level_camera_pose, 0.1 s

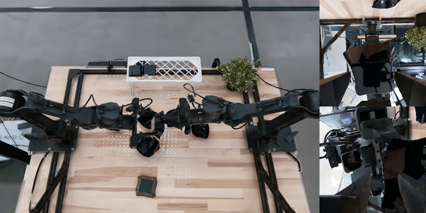R 20 790 303, -98 19 -1, 19 97 -12, 30. L -22 823 297, 97 23 2, -1 -2 100, 69. Camera 1049, 0 91 41, 100 0 0
R505697326402519499519597488030 L495706324597523502499498600069

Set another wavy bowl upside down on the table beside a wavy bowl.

R510698325402519498519598490070 L491706322596527500501498600056
